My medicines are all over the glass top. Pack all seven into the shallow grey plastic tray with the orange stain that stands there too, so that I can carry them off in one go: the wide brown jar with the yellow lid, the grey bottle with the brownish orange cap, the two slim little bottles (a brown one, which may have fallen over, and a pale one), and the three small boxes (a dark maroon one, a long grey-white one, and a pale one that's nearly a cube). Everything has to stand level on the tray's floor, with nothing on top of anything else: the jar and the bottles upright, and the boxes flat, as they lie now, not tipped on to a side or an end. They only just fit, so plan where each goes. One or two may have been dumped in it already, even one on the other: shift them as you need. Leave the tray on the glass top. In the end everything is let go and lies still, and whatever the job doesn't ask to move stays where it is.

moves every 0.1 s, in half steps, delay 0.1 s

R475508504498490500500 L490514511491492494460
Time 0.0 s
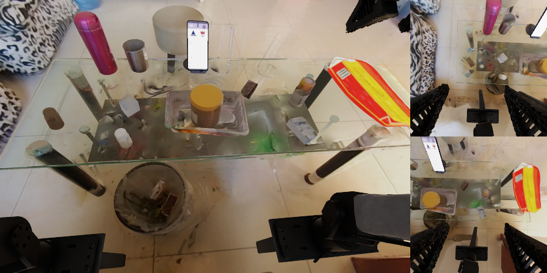C557 R569537331494589546600502509094 L409538316497589545600499509094

R452516506496480499500 L482528521484484489460
R407534513492460499500 L466560543471468481477
R375550518488446496500 L453580553464454476500
R352566524489440494500 L442604557456442474500
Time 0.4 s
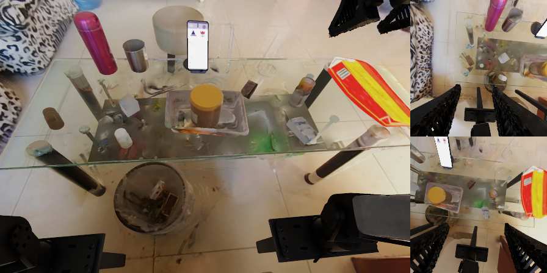C557 R556541332486590540596503527094 L406546323501594533598493519054

R343574527489438492500 L440618559452438474500
R343582531491442490500 L443630551449440477500
R346588533494446489500 L446636546449442479500
R355602533498454489500 L456640533452450484500
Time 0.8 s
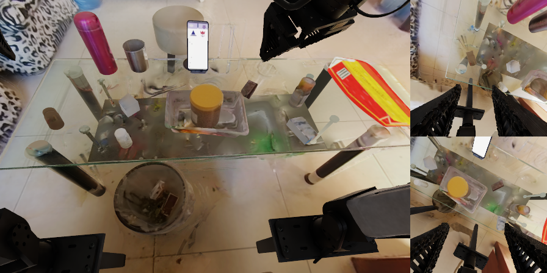C557 R532553333477594527583505555094 L398566334507599511589489543054

R363612532498458489500 L461642528456456487500
R388620530501468492500 L471632513459468489500
R406624529503474494500 L476622510465476492500
R443604523507484497500 L482592501474484496500
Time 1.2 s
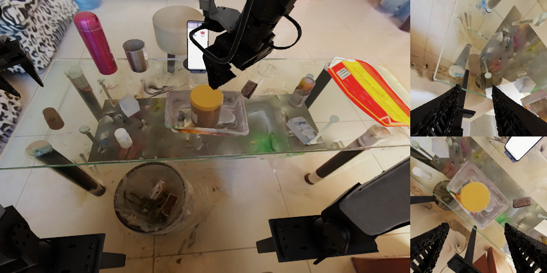C557 R511572335477596516569505572094 L394590339515598489579494561054

R464580522508490499500 L486566498482488499500
R483542519510496500500 L489532494490492500500
R487518516508496499500 L489514490492494501500
R492508509506496499500 L492508487492494501500
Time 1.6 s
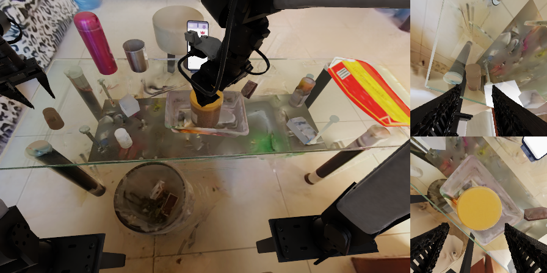C557 R506584337476596516566504575094 L393600341517597484576497564054

R495508503 L493508483490494498500
R498510500 L495508483490496498500
R498510498 L495506481488496498500
R501510496 L497506481488496498500
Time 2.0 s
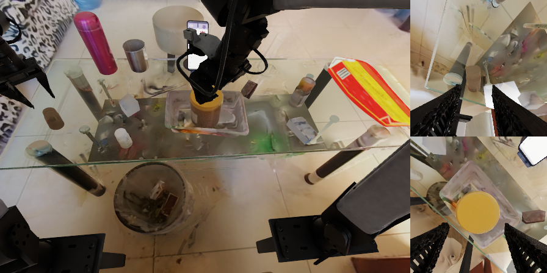C557 R505584338475595518566503575094 L392601341517597485576497565054

R501508496 L501504484490498498500
R502506498 L502498486492498499500
L501494492
L503494496
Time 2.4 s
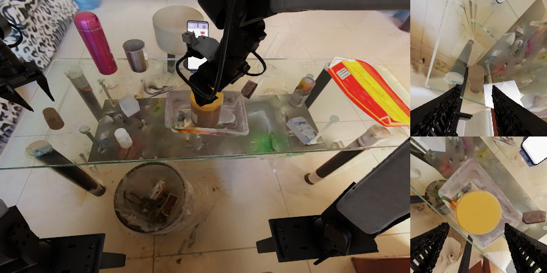C557 R505585338477596518565502576094 L391602339517597481575499566054

hold
hold
hold
hold
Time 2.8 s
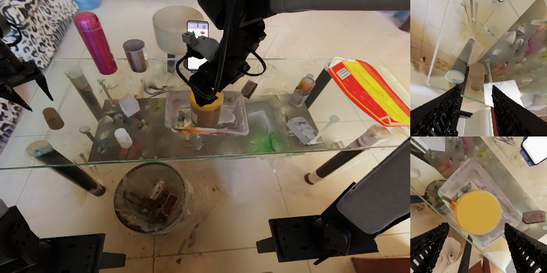C557 R505585338477596518565502576094 L392601339518596480575500567054

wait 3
R499514504502502500500
R500528510504502503500
R498542512
R496544513
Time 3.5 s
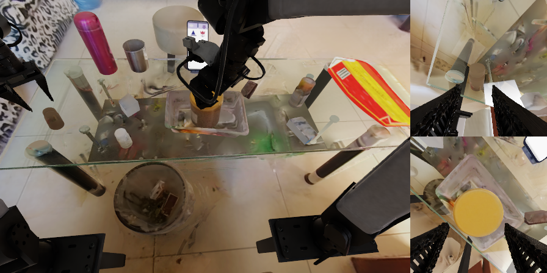C557 R505588338477596517565502576094 L392601339518596480575500567054

R487532518502502502500
R482520521
R475506526
R469494529
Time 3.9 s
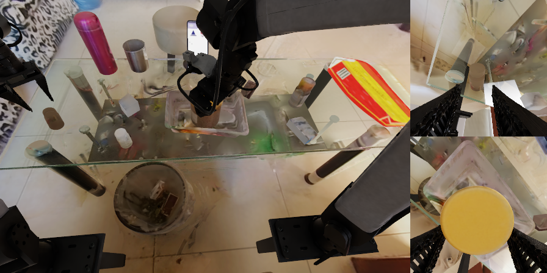C557 R505596338479596515565502576094 L392601339518596480575500567054

R471482528505502505500
R476476524507502505500
R483476517505504505500
R488478514505504505500
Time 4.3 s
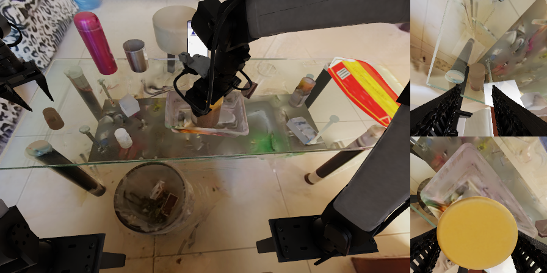C557 R503597340479597515564502577094 L392601339518596480575500567054

R488478514505504505500
R488478514505504505500
R490482512504504503485
R495488507502502502485
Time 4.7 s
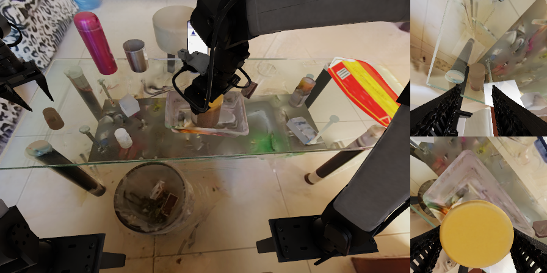C557 R502595341478596517565502576092 L392601339518596480575500567054

R498496502500502500490
R500498498500500500490
R500496500500500500490
R500496500
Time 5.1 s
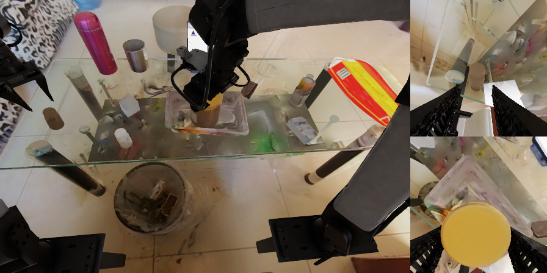C557 R501595342477596518565502576089 L392601339518596480575500567054

R500496500
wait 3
R502482498
R502468498
R500446498
R502434498
R523428494500504500492
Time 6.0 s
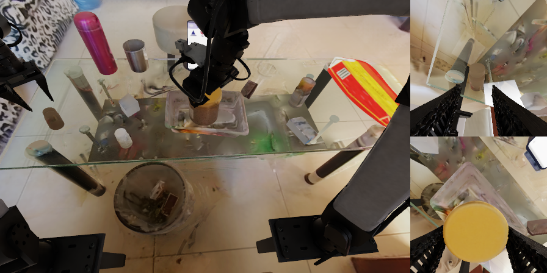C557 R500589343477596518565502576087 L392601339518596480575500567054

R544428489498508500492
R596432486498522500492
R638428487500536500490
R678436489502550500490
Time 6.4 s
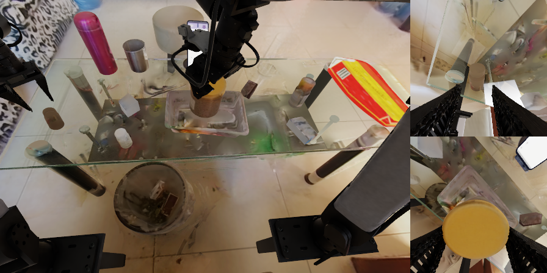C557 R505582343478596518569502573087 L392601339518596480575500567054

R696458480500558500490
R699484472496564497490
R695500472494566497490
R691506475494570499490
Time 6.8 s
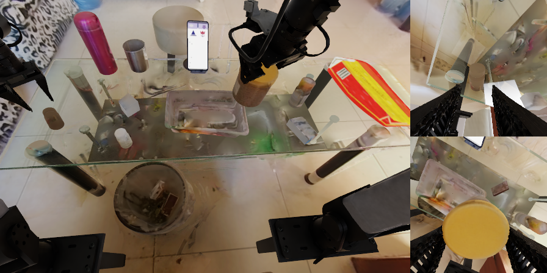C557 R536573343484595526588501547087 L392601339518596480575500567054

R691506475496572499490
R689512475498572500490
R685516472498572500490
R681524473500570500490
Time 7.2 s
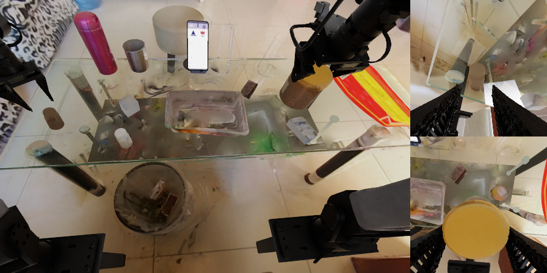C557 R568574343496596528600502509087 L392601339518596480575500567054

R678528479502570500490
R665542485502562498490
R653556495502556498490
R611560502502538498490
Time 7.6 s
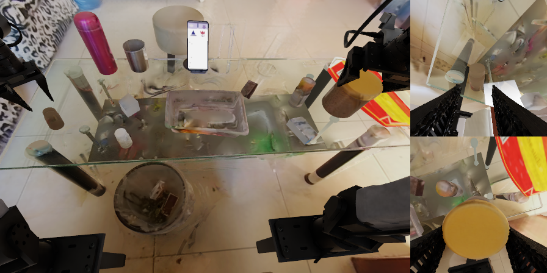C557 R596577339506596526596502471087 L392601339518597480575500567054

R578558505505526497490
R541538507507512497490
R521526506505506497490
R513516504505504497490
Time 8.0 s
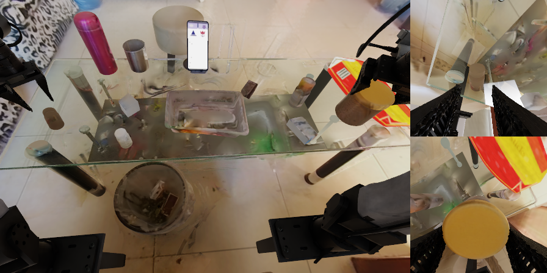C557 R608583339509596525591502459087 L392601339518597481575500567054

R512516502
R510516500
R509516497
R507514497
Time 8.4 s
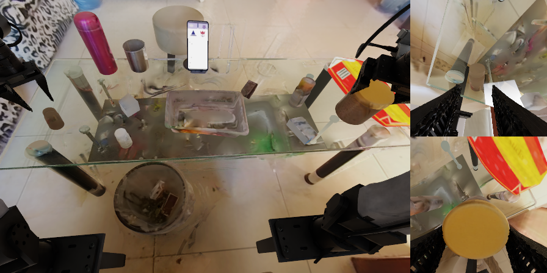C557 R608584340510596526591501459087 L392601339518597481575500567054

R508508499
R506502501
R504500501
hold
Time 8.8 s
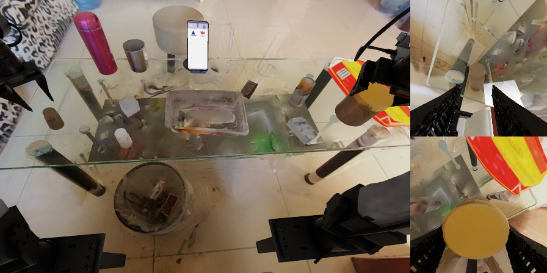C557 R609585340511596527591501458087 L392601339518597481575500567054

hold
hold
R496504489489500506490 L495516505504500501500
R491508478478500511490 L492534513506502501500
R496514485480500511490 L494552509
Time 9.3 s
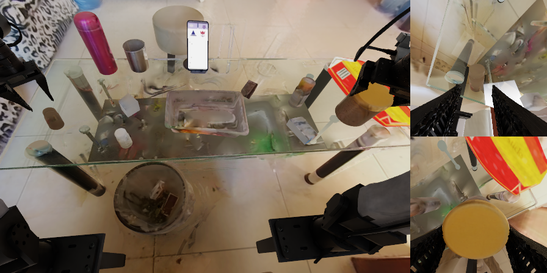C557 R609587339510597524591501458087 L391602340517597483575499567054

R501512496485500508490 L497564504
R502516502493500503490 L501558492496500497500
R503520507498498500490 L504546487496500497500
R501522504 L504528488
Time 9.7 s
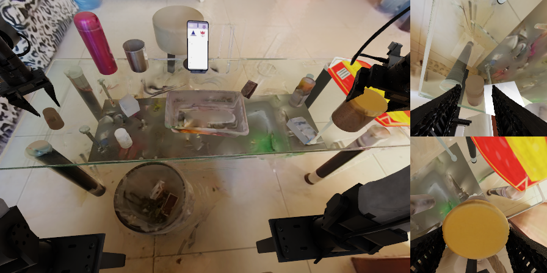C557 R610591339507598519590501457087 L391609340517597482575499567054

R498528500 L502516490
R495530495498498502490 L501506496
R493526495495498503490 L501506494
R496516497 L501504492
